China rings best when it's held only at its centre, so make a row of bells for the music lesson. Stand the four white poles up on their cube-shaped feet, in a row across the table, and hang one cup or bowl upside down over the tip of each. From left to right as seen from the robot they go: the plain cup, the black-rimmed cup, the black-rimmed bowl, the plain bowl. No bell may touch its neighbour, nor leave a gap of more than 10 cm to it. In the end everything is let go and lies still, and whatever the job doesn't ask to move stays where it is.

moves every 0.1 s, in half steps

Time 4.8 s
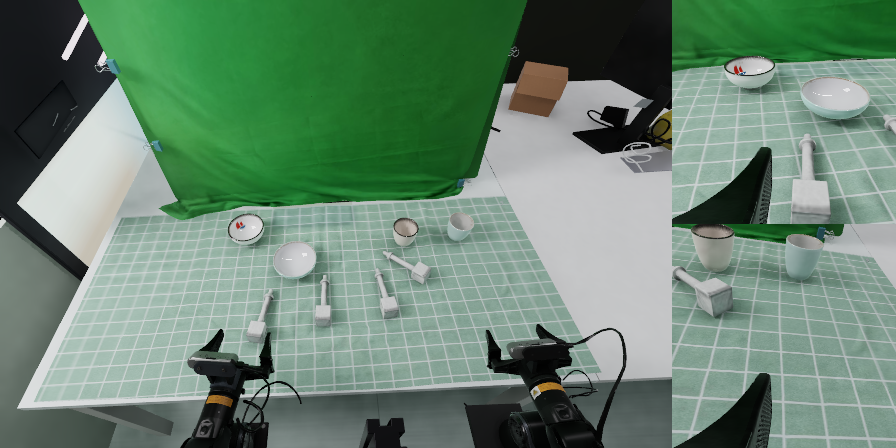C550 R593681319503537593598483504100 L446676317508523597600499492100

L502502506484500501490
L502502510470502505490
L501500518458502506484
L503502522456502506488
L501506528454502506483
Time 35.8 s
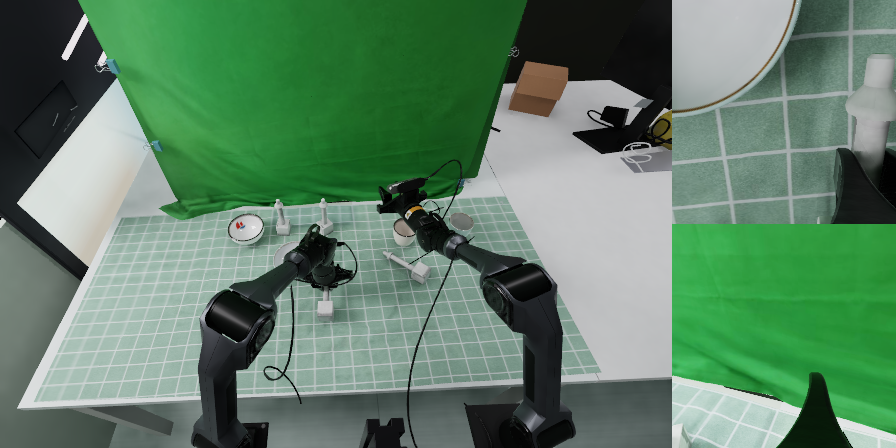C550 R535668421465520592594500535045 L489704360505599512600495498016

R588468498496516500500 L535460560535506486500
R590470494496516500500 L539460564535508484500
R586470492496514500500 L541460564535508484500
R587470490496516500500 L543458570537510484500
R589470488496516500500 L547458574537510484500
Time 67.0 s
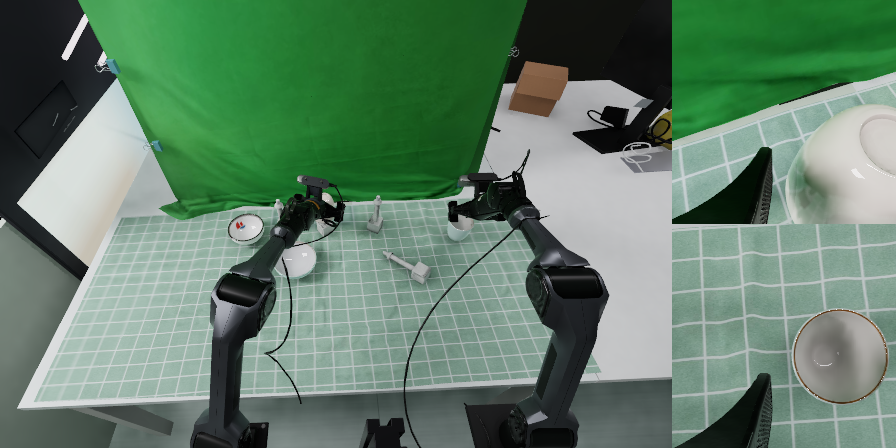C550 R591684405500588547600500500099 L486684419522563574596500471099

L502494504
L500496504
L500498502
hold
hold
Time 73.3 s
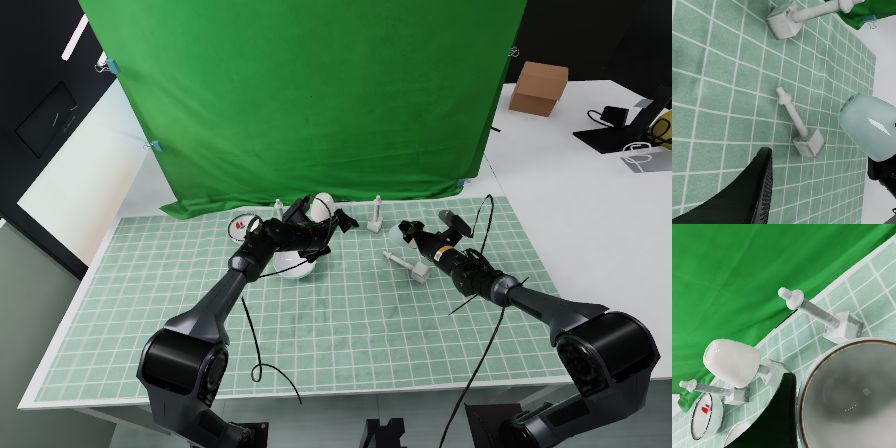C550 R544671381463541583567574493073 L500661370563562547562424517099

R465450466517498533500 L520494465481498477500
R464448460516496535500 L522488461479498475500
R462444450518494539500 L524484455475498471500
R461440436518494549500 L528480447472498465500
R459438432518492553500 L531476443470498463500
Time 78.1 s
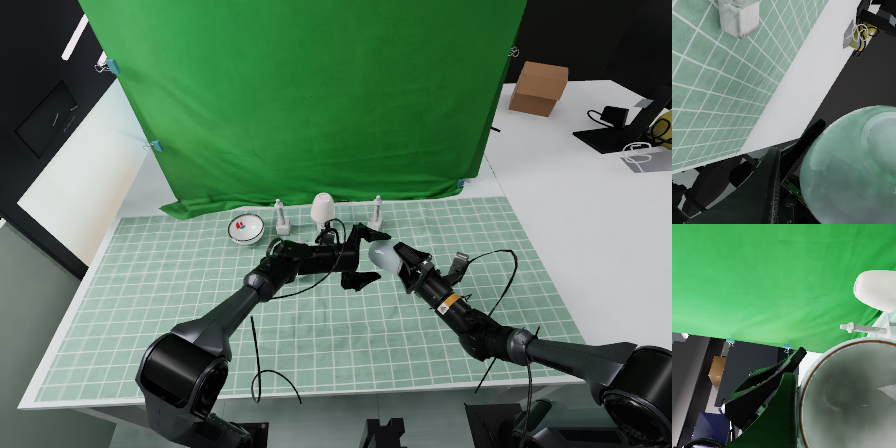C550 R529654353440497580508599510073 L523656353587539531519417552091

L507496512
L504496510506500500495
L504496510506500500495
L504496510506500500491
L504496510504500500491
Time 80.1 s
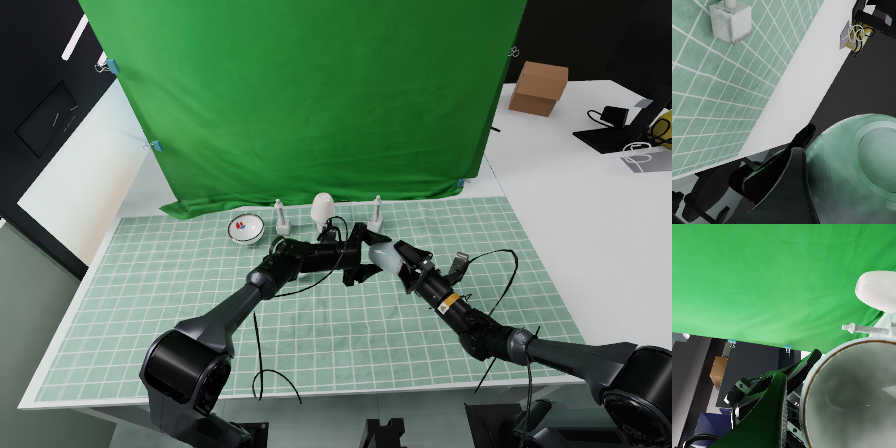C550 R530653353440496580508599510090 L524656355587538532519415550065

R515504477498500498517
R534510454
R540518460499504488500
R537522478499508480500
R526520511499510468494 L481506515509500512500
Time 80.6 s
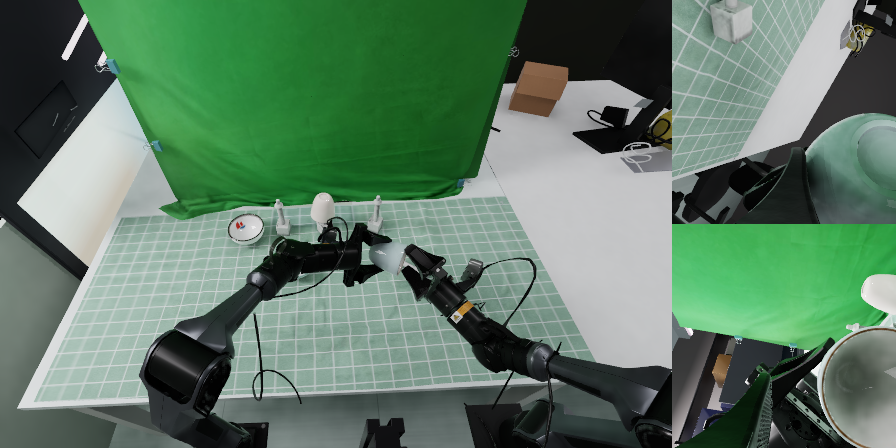C550 R534650347440495580511598514098 L524656354587539532520416550065

R518522535500514460494 L464514532519500525500
R514528551498514452488 L450518546529500533500
R509530556498512450491 L441516555532498538500
R508544554492508448489 L439514559532496538500
R506554552488506445493 L437514561532496540500
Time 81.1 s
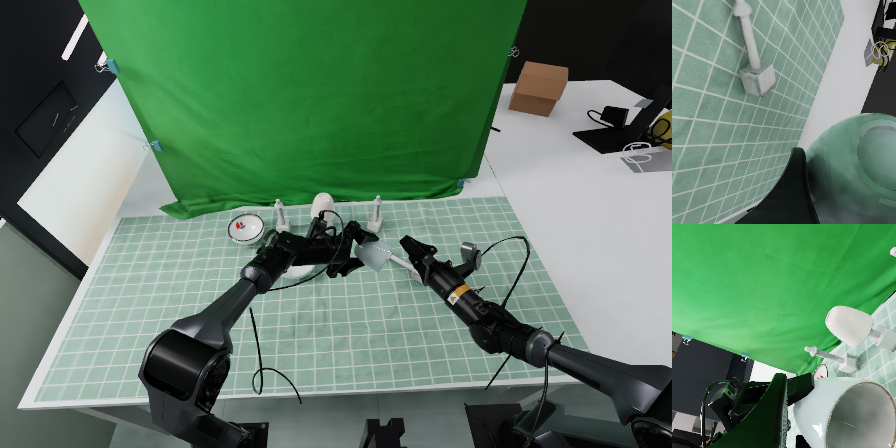C550 R536652356446510584540590515081 L514660361577551538540415535065

R504560548486502445491 L435512561532498540500
R502564544486500445494 L433510561532498540500
R504566540484498447492 L431508561530498541500
R504568536484496447494 L429506563530498541500
R505568532482494449492 L427504565530498541500
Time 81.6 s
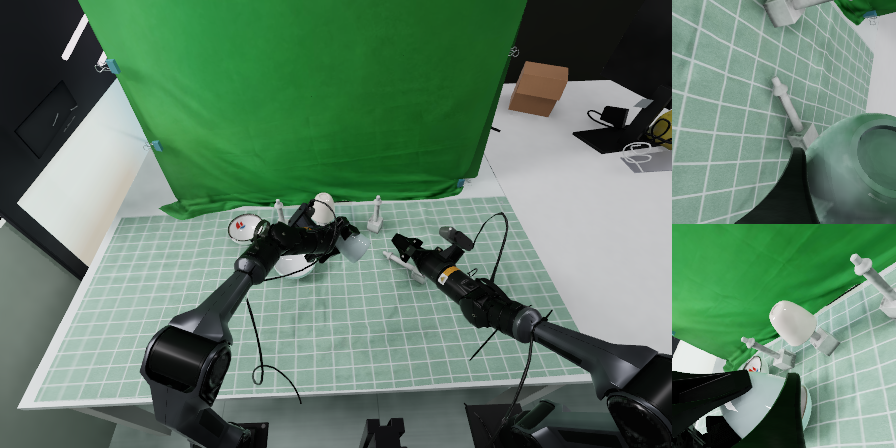C550 R536660365452532582568572512068 L501664371562563547563424518065

R505568528482490449494 L425502565530496541500
R507568526480488451492 L423498565530498541500
R507568524480486451494 L423494565530498541500
R509566522480482451492 L421492564530498543500
R509566520480480451494 L421490564530498543500
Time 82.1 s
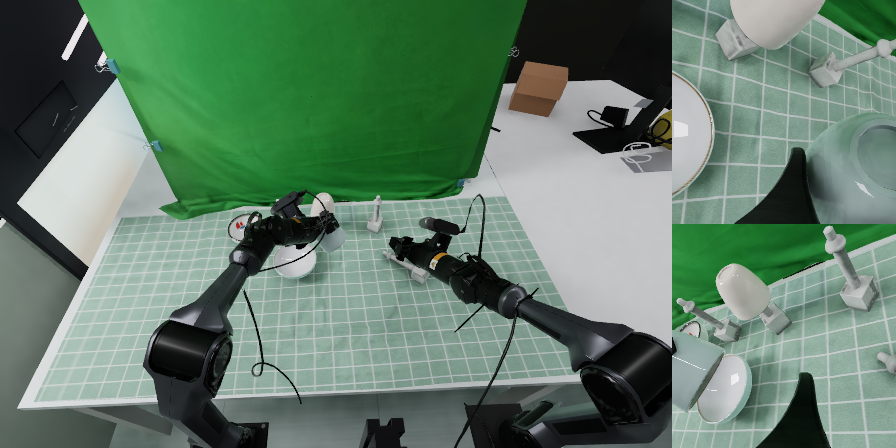C550 R536669371459553574586549513055 L487666381544569557582443506065

R511564517480478451491 L419486564530498543500
R511562515480476455494 L419482564530500543500
R511558513480474457491 L419480564528500545500
R511556513478474459494 L419478564528500545500
R513552513478472461491 L419476562528500545500
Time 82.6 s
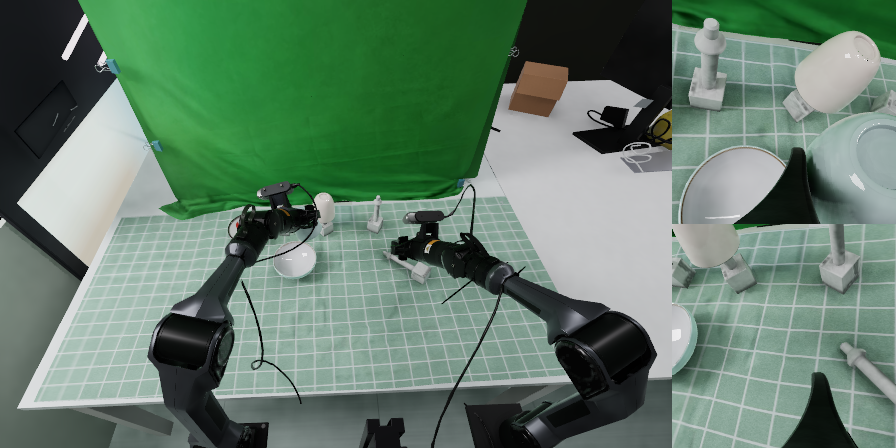C550 R538676375465570562594524526041 L472666391524571567595470497065

R516550511478472463494 L419472560528502545500
R516548509480470465495 L423468559526502543500
R514542505479470469500 L430468553524502541500
R512536501483476475500 L444470544521502533500
R512536501481474475500 L464474532517502519500
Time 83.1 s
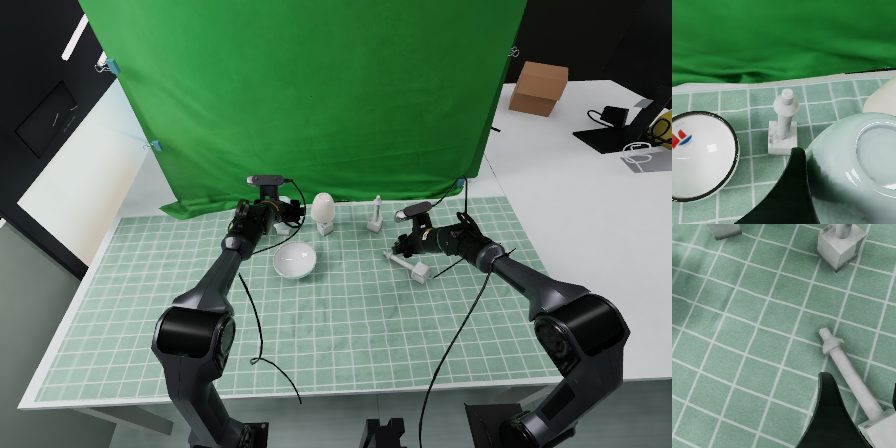C550 R540681379470582550590507542035 L459665399508568573600496493065

R514536503479470475500 L483476523514500509500
R518538503477464473500 L493476518512500503500
R520538501477462473500 L495478516510500500500
R514532495481474481500 L495478514510500500500
R512532493481474485500 L495478514510498500500
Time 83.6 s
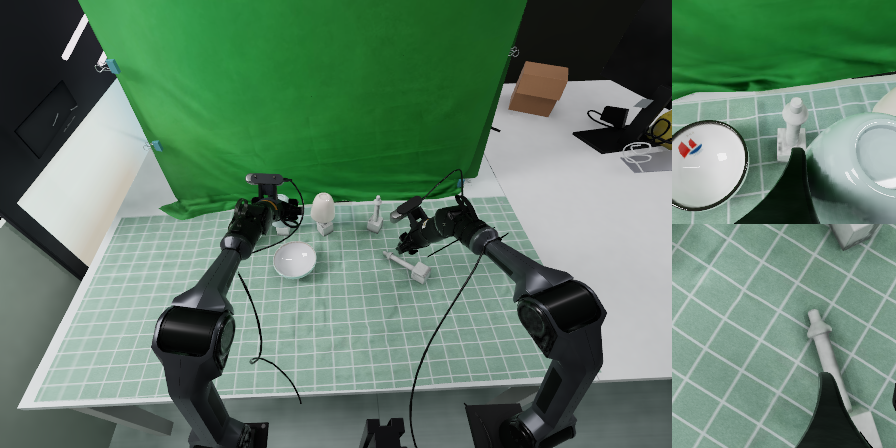C550 R543684381475590537580498560035 L458664400507566575600499492065

R512530493481474485500 L497480512508498500500
R512530493483474485500 L498486508
R513532489481474487500 L500494504
R513532489481472487500
R515532489478472489500
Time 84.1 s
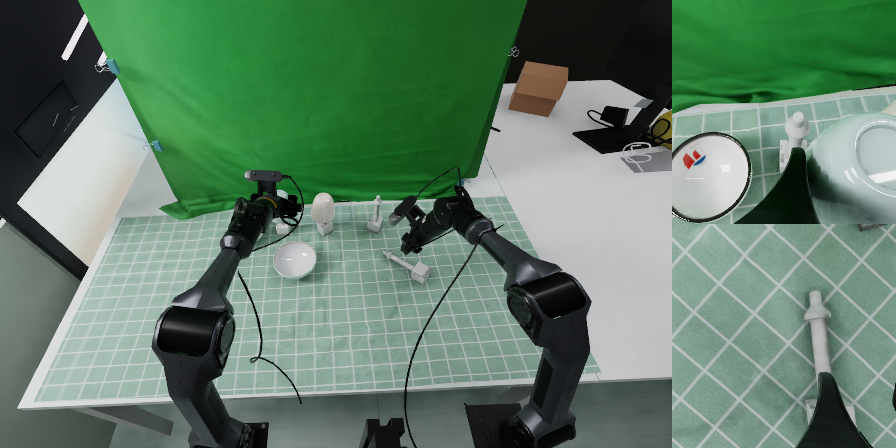C550 R545687382478594526568496573035 L457662402506564577600500492065

R509526486482480493500
R505522486486490497500
R501518486490496500500
R499516486490498500500
R499516486490498500500
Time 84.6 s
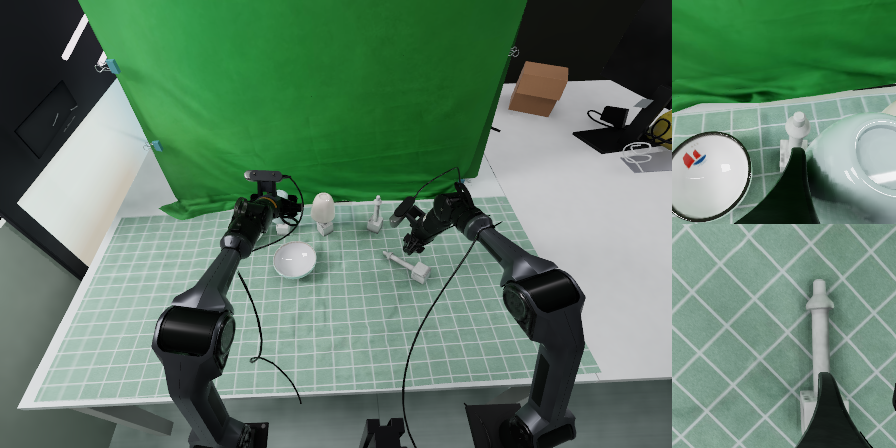C550 R546688382479595522563496577035 L457662402506564577600499493065

R499516488490498500500
R498514490492498500500
R500510494
R500504496
hold
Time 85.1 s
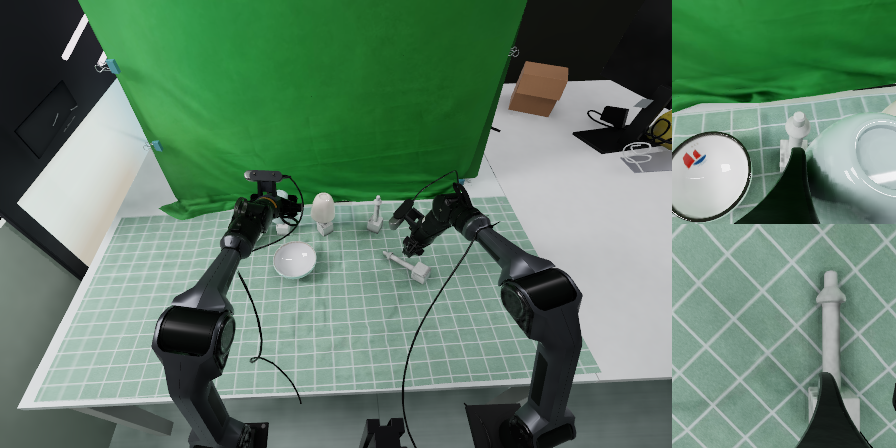C550 R546690381479596518562499578035 L457662402506564577600499493065

hold
L491502530
L481504557502500500500
L477506571
L477528567502500500500
L481546561
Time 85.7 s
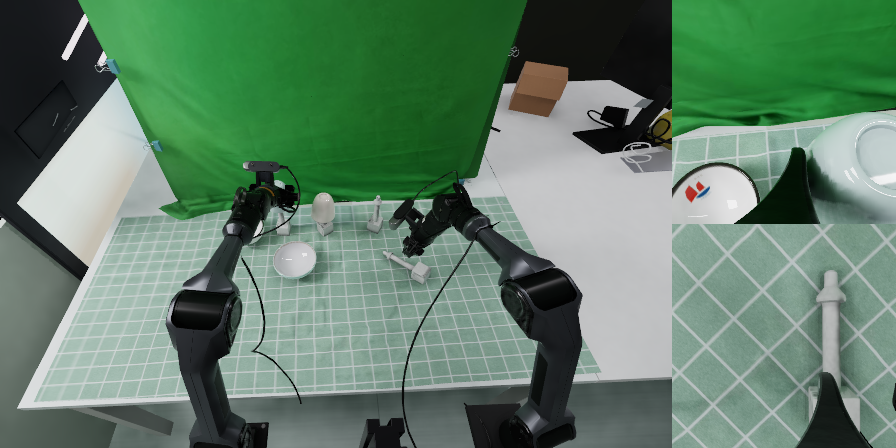C550 R546690381479596518562499578035 L454664414506562578600500493065

L488542542
L493544526
L495542516
L495542514
L496542508
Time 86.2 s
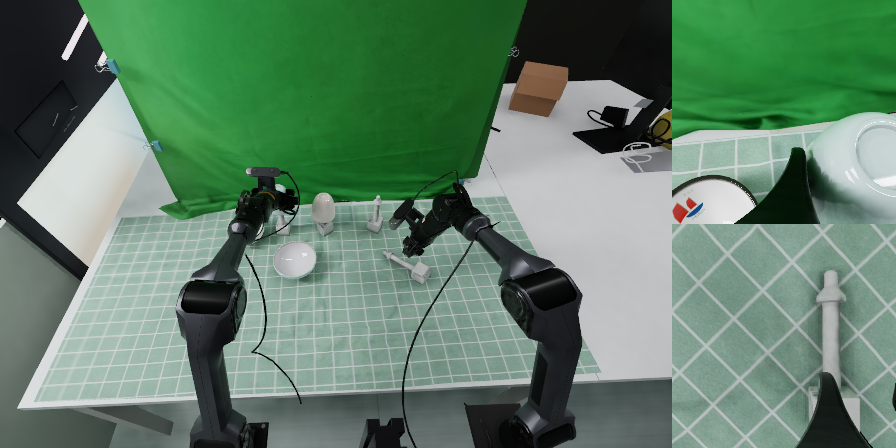C550 R546690381479596518562499578035 L453674419506562578600499493065

L496542502
L496534500
L496528500
L496524500
L498522498
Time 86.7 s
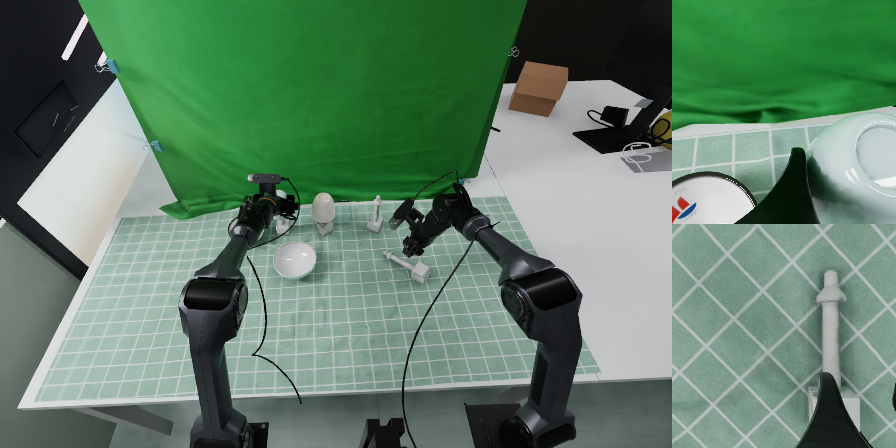C550 R546690381479596518562499578035 L452680420506562578600499493065

L498522498
L496524500
L496522500
L496516498
L496512496
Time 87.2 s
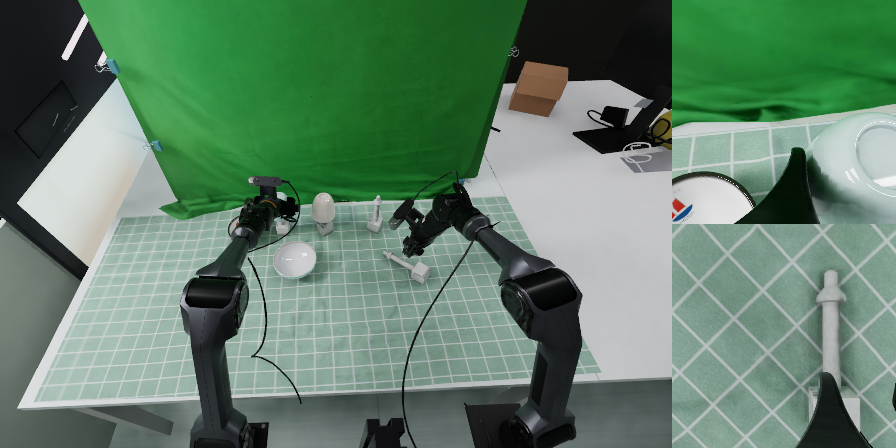C550 R546690381479596518562499578035 L452682420506561579600499493065

L496510496
L496510494
L496510494
L498510494
L498510494
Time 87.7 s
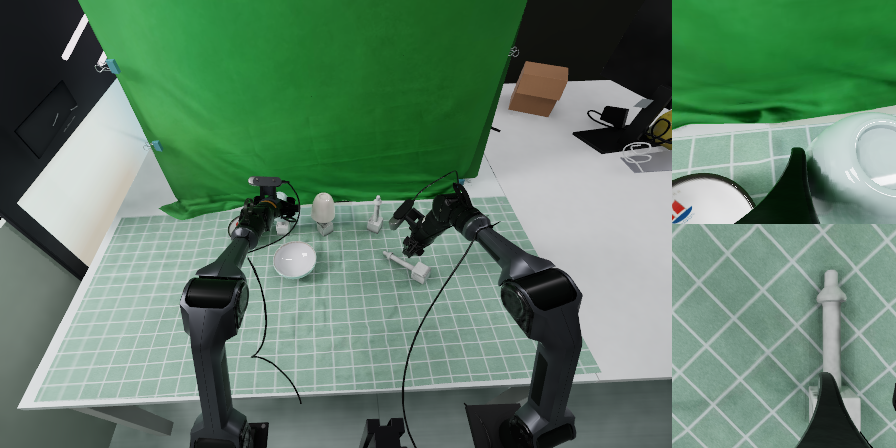C550 R546690381479596518562499578035 L452682420506561579600499493065

L498510494
L498510494
L498510496
L498508496
L498508496
L498508498
L498508498
L500506498
L500506498
L500506498
L500506498
L500506498
L500506498
L500506498
L500506498
L500504498
L500504498
L500504498
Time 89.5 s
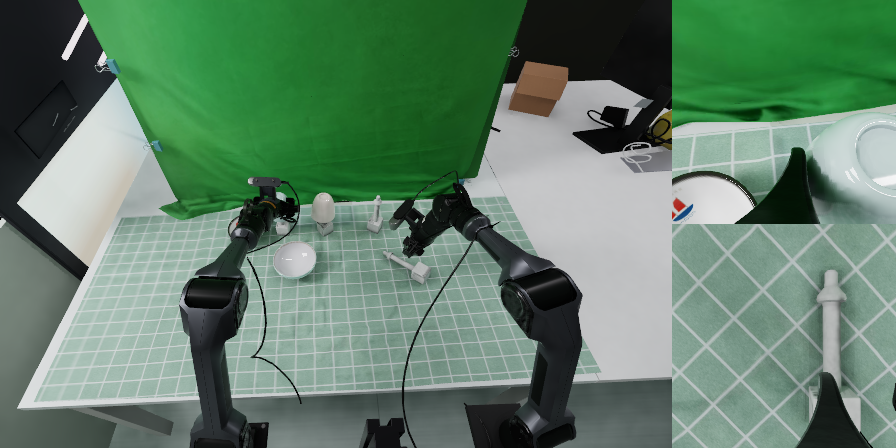C550 R546690381479596518562499578035 L452682420506561579600499493065

L500504498498500500536
L500504498500500500536
L500496504502502500523
L504480510508502500505
L503474512510500500500
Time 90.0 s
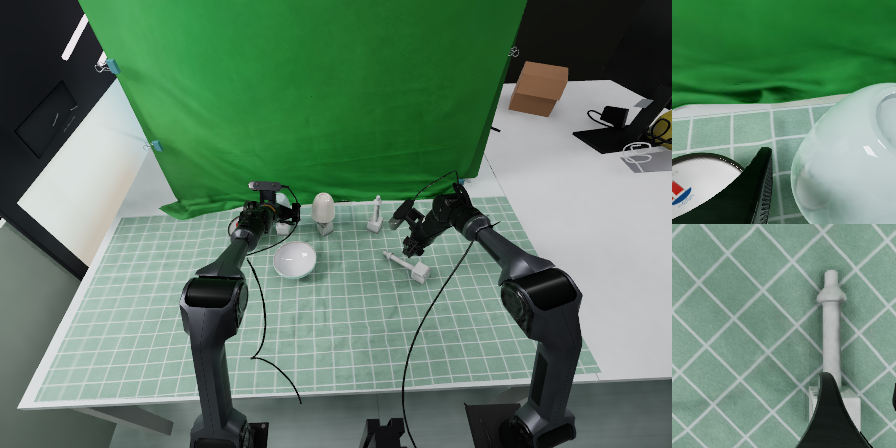C550 R546690381479596518562499578035 L451686418506565576600499492099

L503474512510500500500
L504476510508500498500
L502480508506500500500
L502486504
L502492502
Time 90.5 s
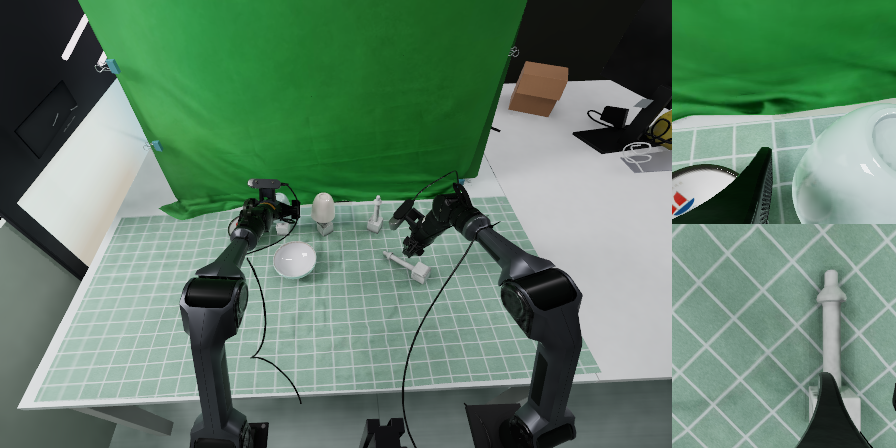C550 R546690381479596518562499578035 L451684420506563578600500493099

L500494500
L502496500
L502496500
hold
hold
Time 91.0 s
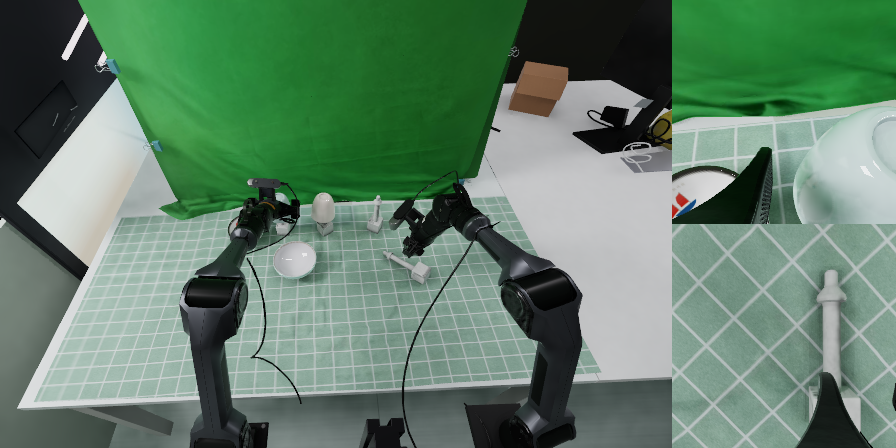C550 R546690381479596518562499578035 L451684420506562578600500493099

hold
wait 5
R502530500494502492500 L499488482
R504560498487502485500 L498474464
R504566498485500483500 L496476460
R502560500487500481500 L496476452
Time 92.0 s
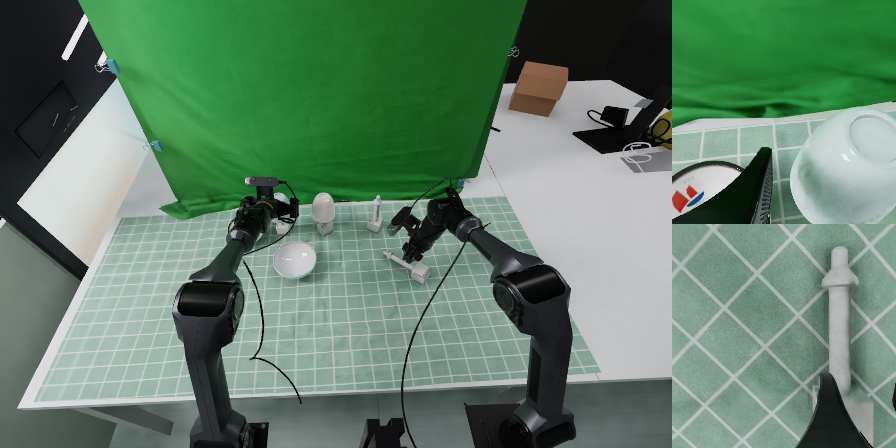C550 R548698380485598511563501577035 L451678416506561579600500493099

R496544502491498484500 L496482448
R496534504495498488500 L494482448
R496528504494498490500 L494486454
R496522504496498490500 L496494462494500500500
R496520506496500490500 L495508474492500500500
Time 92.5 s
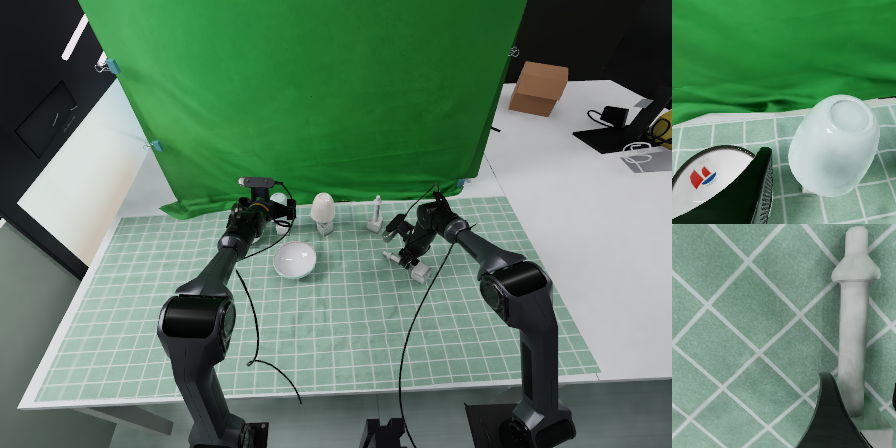C550 R548705380491599506563501578035 L451671408506559580600500493099

R496520506496500492500 L497516482492500500500
R496518506496500492500 L497522488492500500500
R496516504498498492500 L496522490492500500500
R494516504498498492500 L496522490492500502500
R494516504498498492500 L496520490494500502500
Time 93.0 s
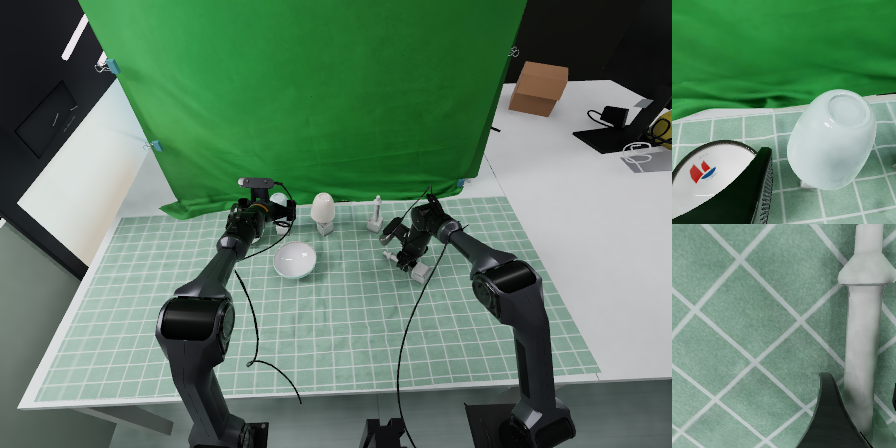C550 R547709380496600503563501577035 L451671407506561579600499493099

R494512504498498494500 L496518492
R496508504 L496510496
R496502504 L498504500
R496500504502500496495
R496498504502500496495
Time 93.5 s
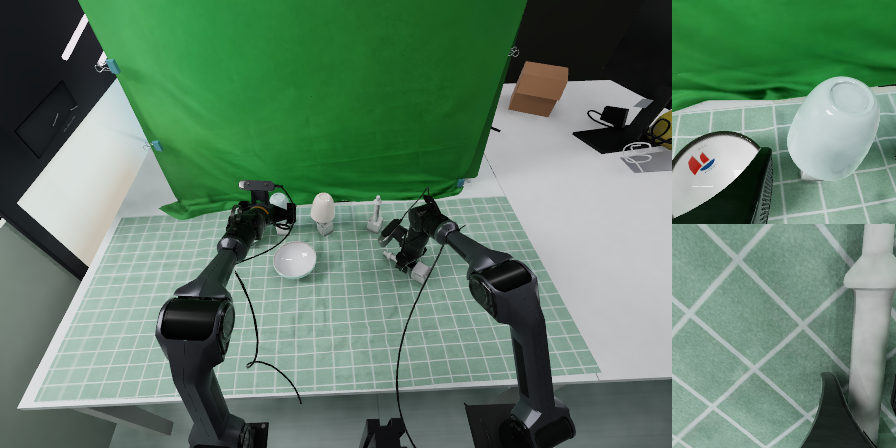C550 R547711380497600501563501577032 L451673406506562578600499493099

R496498504502498498490
R498498504500498498490
R500500502500498498490
R500500502500500498490
R500500500500500500491
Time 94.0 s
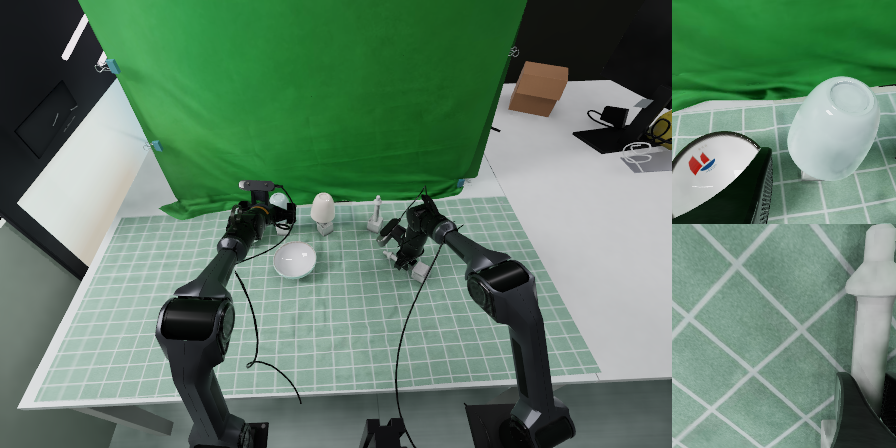C550 R547711381498600502563499578016 L451673406506562578600499493099

R500500500500500500492
R500500500500500500495
R500500500500500500495
R500500500500500500505
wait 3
R502470506512502511500 L503506488498510510495
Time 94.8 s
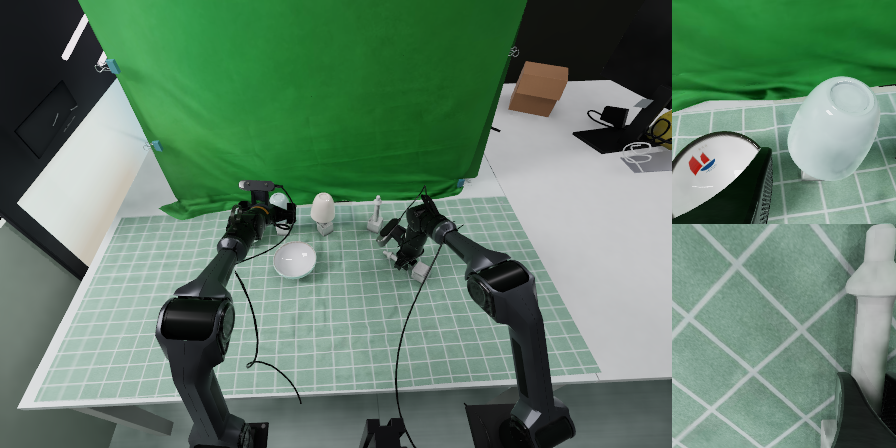C550 R547711380499600502563499578015 L451673406506562578600500492099

R505442512521504519500 L507512476495518520495
R503444512521504519500 L507512478495516520500
R504446536529508519500 L509510472495518522492
R506458552533514518500 L512512466493522526495
R509466564539518518500 L514514461493530532490
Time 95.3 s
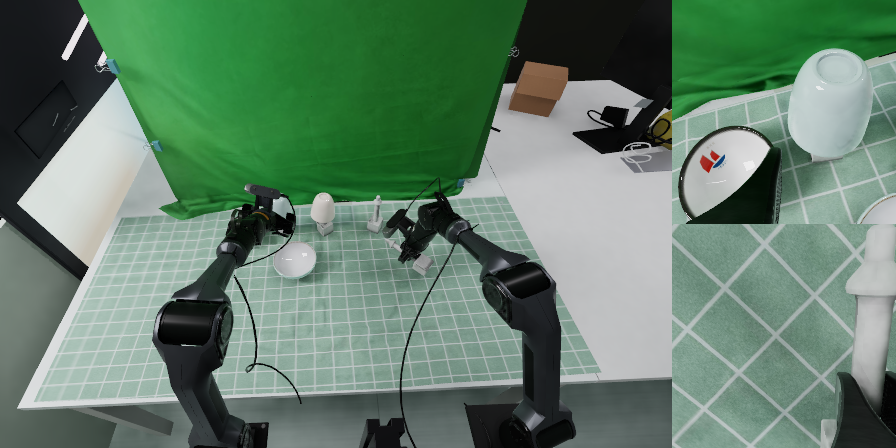C550 R548703386490598518566493575016 L451676401506565575597515479088

R511468573541522518500 L516518459492532534491
R513466575543524520500 L516518457492532534490
R517464575545524520500 L518518457493532532492
R521464573545524520500 L516518457493532532490
R523462573545524520500 L514518457493534532492
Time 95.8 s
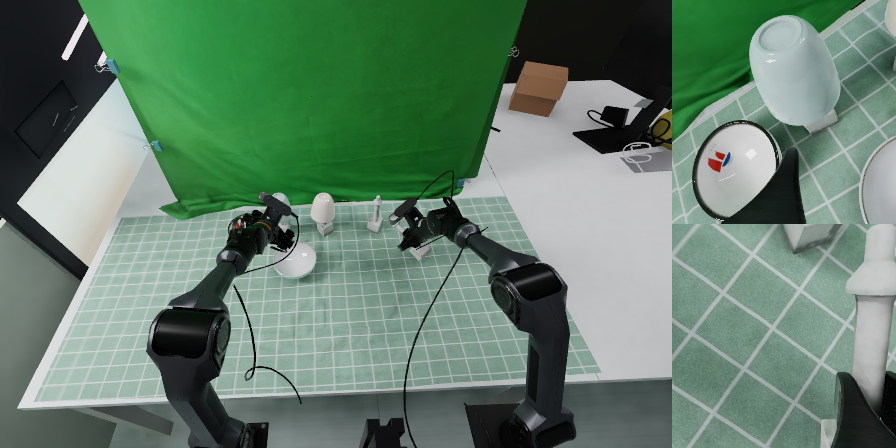C550 R549700399483587546577483561016 L453680394507570571583535457070

R525462571545522522500 L514518457493534532490
R529460569545522522500 L516518455493534530492
R531460565545522522500 L516518455493534528490
R531460563545522524500 L516518455491534528492
R531462559545522524500 L516518455493534528490
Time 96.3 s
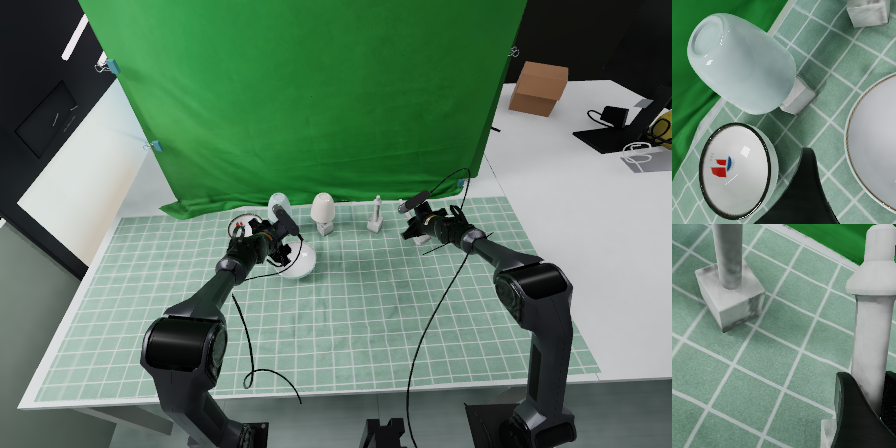C550 R553695412481569570587479545016 L455683386508574567561549438053

R534466556545520524500 L516520453493536528493
R536474550545520524500 L514520453493536528490
R536478544543518526500 L514520453493536528492
R538478538545516526500 L514518453493536526495
R539476534545516526500 L514520453493536526500
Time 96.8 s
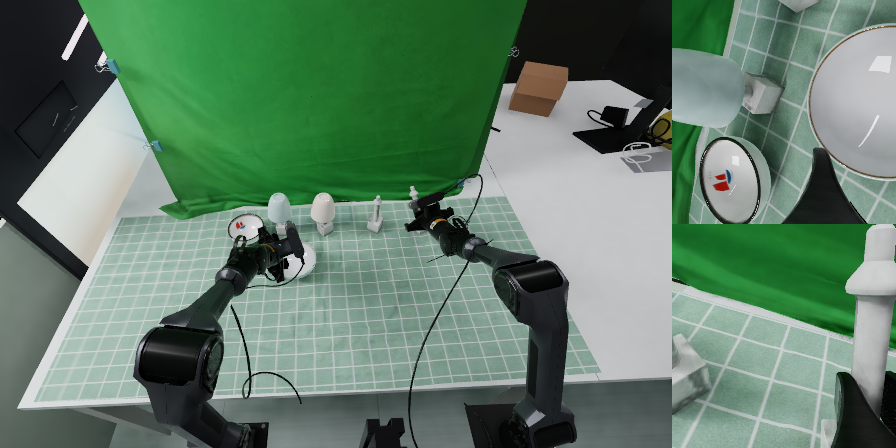C550 R559692421481543588595484528016 L457687377509578562532557424041

R541476528545514526500 L514520453493536526500
R543476522545514526500 L514520453493536526500
R545480512545512526500 L512520453493538524500
R546482506545512524500 L512520451493540526500
R542488498541510522500 L512520451493538524500
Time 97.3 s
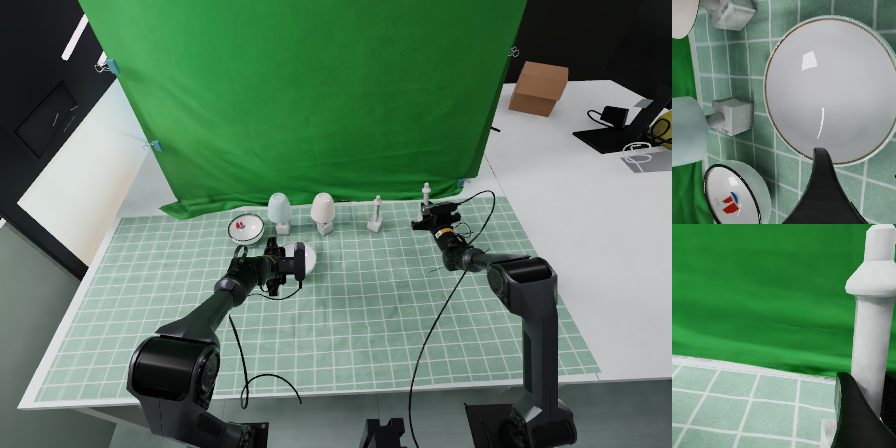C550 R565692425484515598598494517016 L459691369510581557500558418041

R536492494535508518500 L512518455493534520500
R530492493527506515500 L510516464493526516500
R522498495520504509500 L507510476496516508500
R518502495512504507500 L507506484496506502500
R514504497508502502500 L505504488
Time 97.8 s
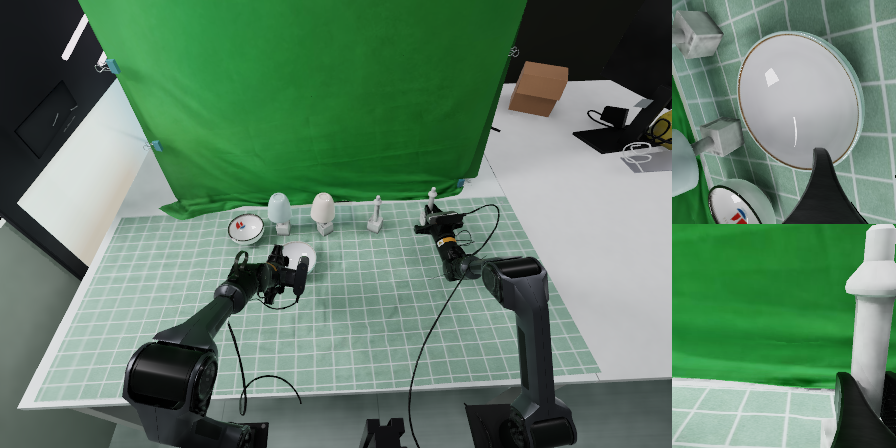C550 R568694424486502599599499514016 L460693364510583555483556419041

R514504497508502502500 L504502490
R514506497508502502500 L504502490
R514504499508502502500 L504502490
R512498499506502502500 L504502492
R510498500 L502502494
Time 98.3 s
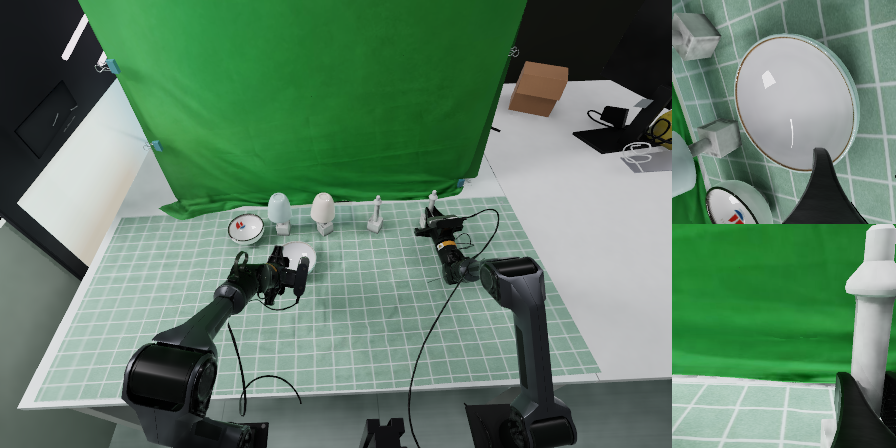C550 R569696424486499599599500514016 L460693363511584554484555418041

R510498500
R510496500
R510496500
R510498500
R510498500
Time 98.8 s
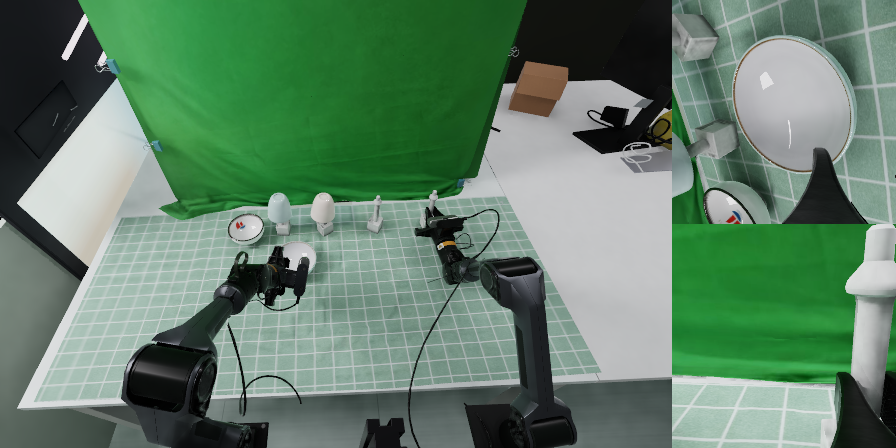C550 R569696424486499599599500514016 L460693363511584553484555418041

R508496500
R504496500
hold
hold
hold
R500498500502500500530
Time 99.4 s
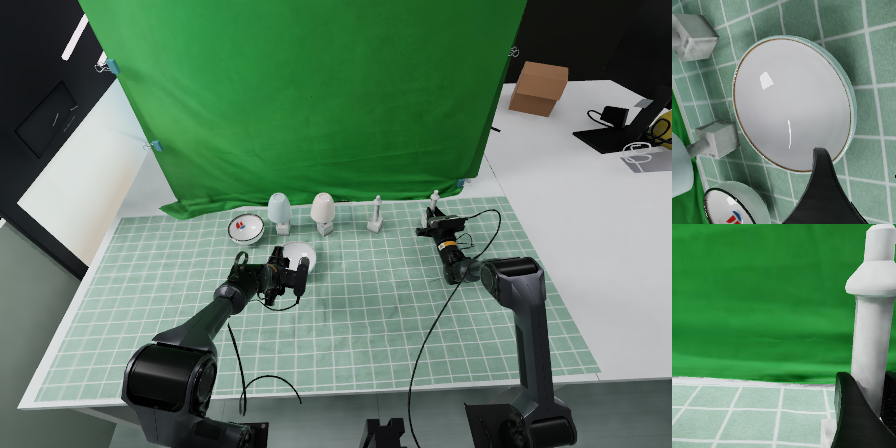C550 R570696424487499599599500513016 L460693363511584553484555418041

R500498500502500500530
R500500500500500500519
hold
hold
hold
R501486482488500497500 L504528508
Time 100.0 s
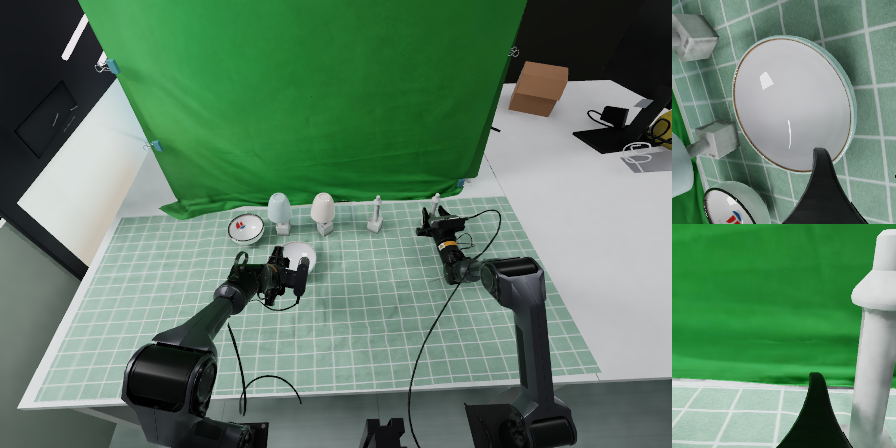C550 R570695424487499599599500513045 L460693363511584553484555418041

R503476468478500497500 L505550514
R504474466478500497500 L507554516
R504470466478500497500 L507550520
R504474466478500497500 L507540522
R504478466478500497500 L505536520
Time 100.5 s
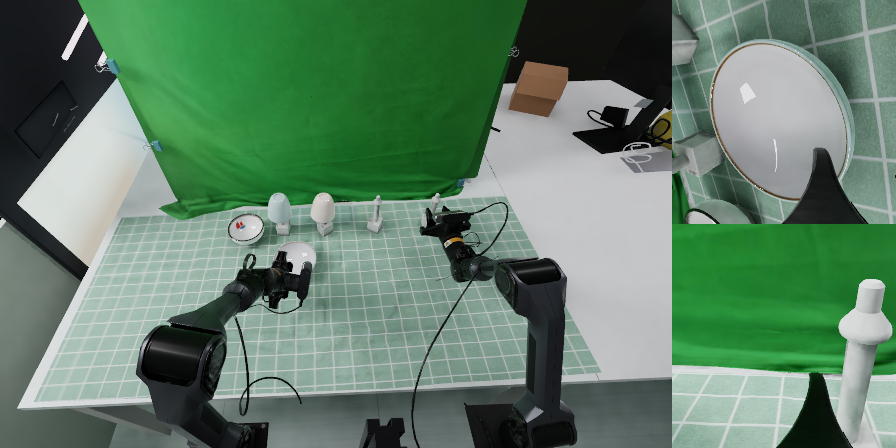C550 R571689418487512598599500513045 L461702365511584553484554417041

R503482470482500497500 L505530518
R503490480488500497500 L505526518
R501498488492500500500 L503522516
R500502492 L503518516
R500502494 L503516518
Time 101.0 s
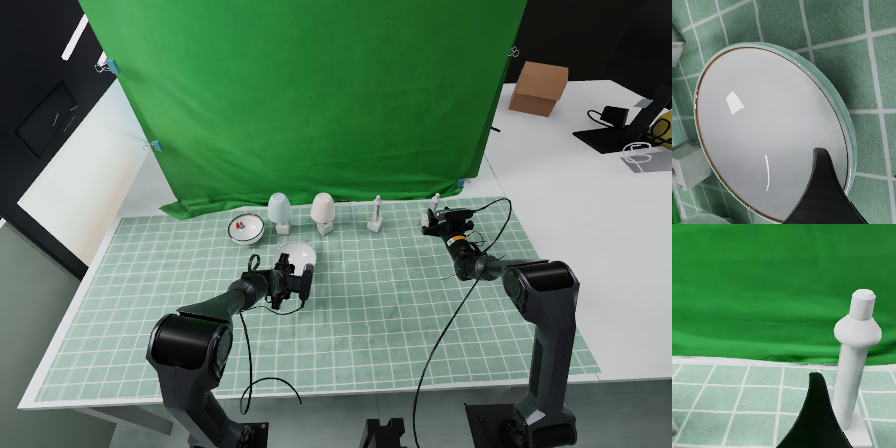C550 R571688415487518597599500513045 L462707367511585552484553417041

R500500494 L503516520
R500498494 L505514522
R500498496 L503506520
L503500518
L503498516504500500494
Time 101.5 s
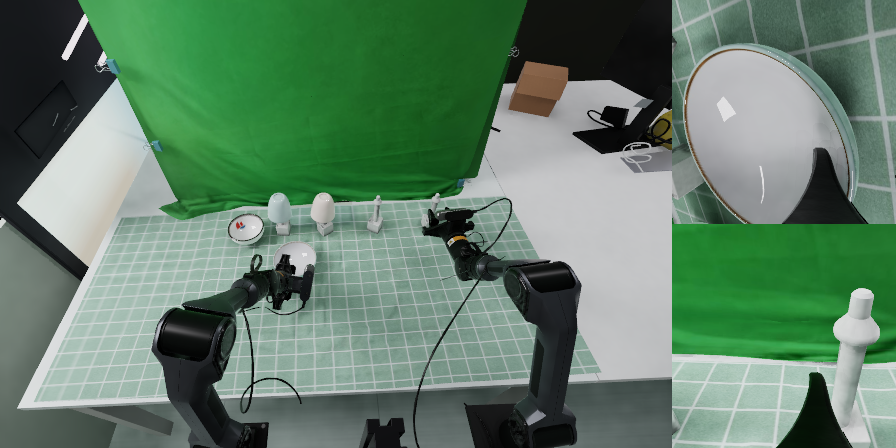C550 R571688415487519597599500513045 L462709368511585552484553417039

L503498514504500500494
L503498514504500500488
L501498512504500500488
L501498512504500500488
L502498506502500500488
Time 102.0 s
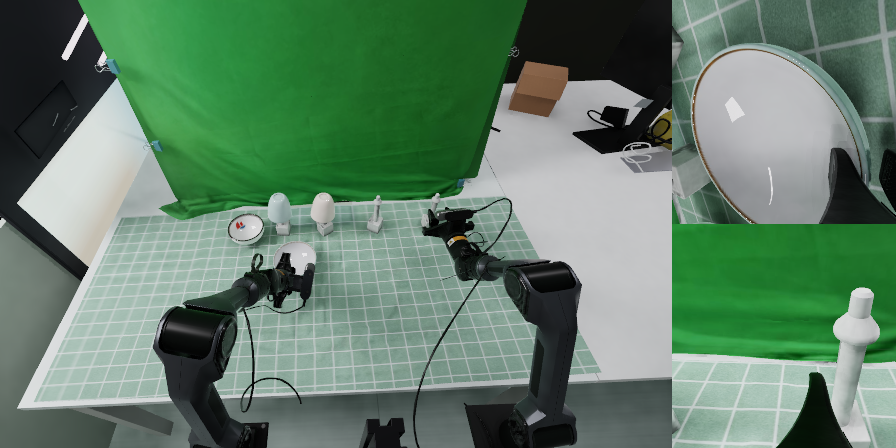C550 R571688414487519597599500513045 L462709369511584553484554418019

L500500504502500500488
L500502498500500500491
L500504496498500500493
L500504496498500502494
L500504496498500500495
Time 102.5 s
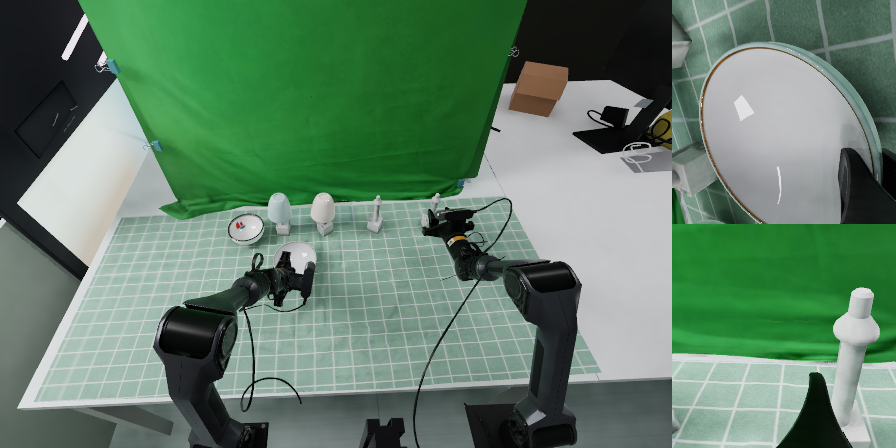C550 R571688414487519597599500513045 L462708370511583554484555418011

L500504496498500500495
L500504496498500500504
L498504496
L498504496
L498504496
L498502496
L498502496
L498502496
L500502496
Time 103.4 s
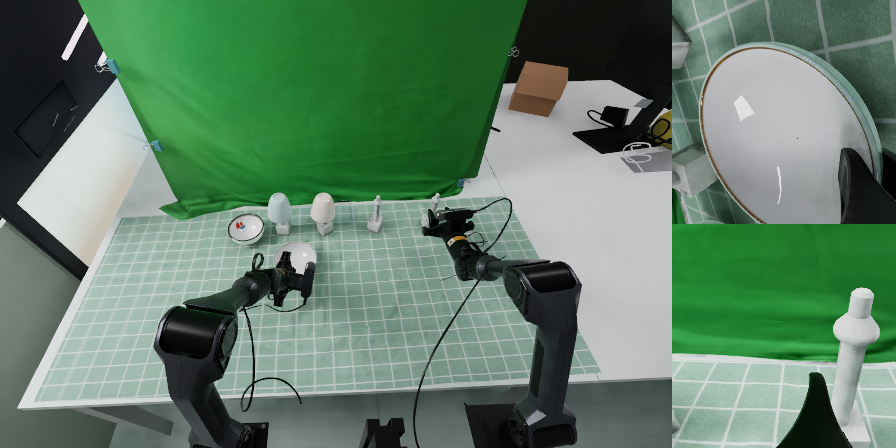C550 R571688414487519597599500513045 L462708370511583554484555418011

L498502496
L500502496
hold
hold
R494488490492504500510 L504472494502500498500
R487476477482506499510 L508442490504498496500
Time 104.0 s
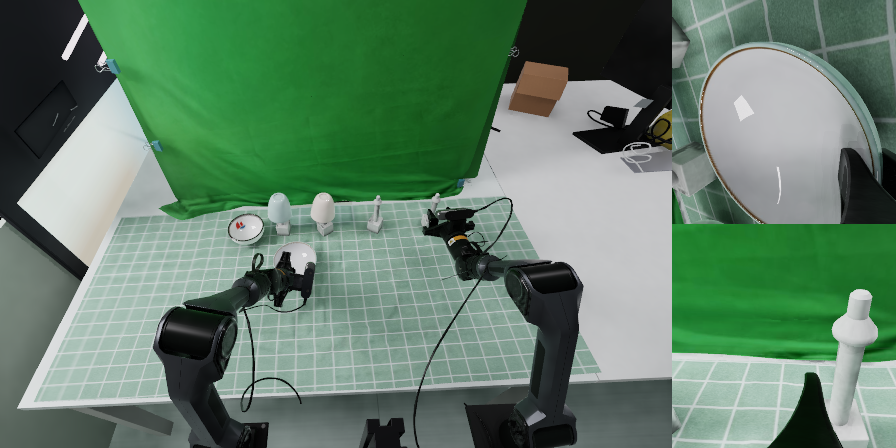C550 R572686414488521597599501512052 L462708369511584553485554417011

R483472475478506499505 L510428492508498496500
R468478462472504501510 L530418505523494487500
R458488450466500504510 L547414518535492480500
R449492438460496508514 L565414521543490470500
R443494429459492510509 L573410523548488464500
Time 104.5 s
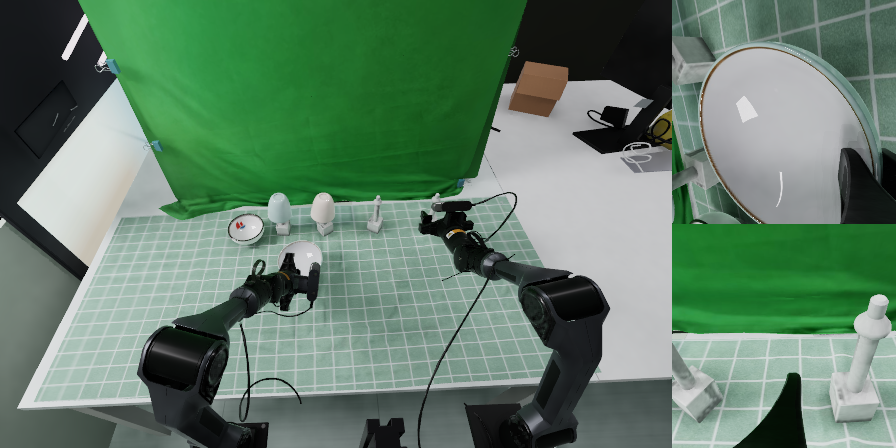C550 R565680405488541591599506510070 L470700364516579559492560421011

R458498450472492507500 L553422526539490472500
R454496450476490509509 L549422524537492470500
R448490446475486511509 L551420518538492466500
R454488452477488511500 L549424518536496468500
R448482448479484515508 L553418514536500466500
